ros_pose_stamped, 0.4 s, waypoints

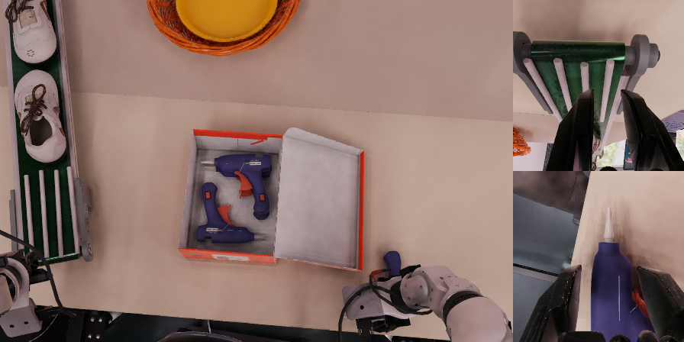R 191 -205 17, -16 32 -93, 96 28 -7, 42. L 180 342 113, 43 16 -89, -36 93 0, 18. Camera 78 -32 1002, 32 5 -95, 14 -99 0
right_pose: {position: {x: 0.1908, y: -0.2049, z: 0.0166}, orientation: {x: -0.596, y: -0.782, z: -0.081, w: 0.165}}
right_gripper: {position: 0.0422}
left_pose: {position: {x: 0.1802, y: 0.3416, z: 0.1131}, orientation: {x: -0.176, y: 0.956, z: 0.041, w: 0.231}}
left_gripper: {position: 0.0176}

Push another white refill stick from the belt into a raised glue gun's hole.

right_pose: {position: {x: 0.1908, y: -0.2049, z: 0.0666}, orientation: {x: -0.597, y: -0.782, z: -0.076, w: 0.162}}
right_gripper: {position: 0.0425}
left_pose: {position: {x: 0.1910, y: 0.3512, z: 0.0891}, orientation: {x: -0.175, y: 0.956, z: 0.045, w: 0.233}}
left_gripper: {position: 0.0168}
